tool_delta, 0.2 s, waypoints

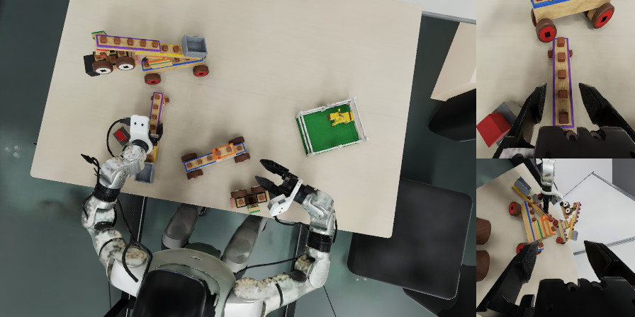R 64 751 21, -84 21 50, 11 -83 54, 71. L -263 877 172, 11 67 74, 99 1 -15, 51. Camera 935, 0 100 7, 100 0 0

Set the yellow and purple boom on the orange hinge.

R499500500500500501501 L478502469499500498500
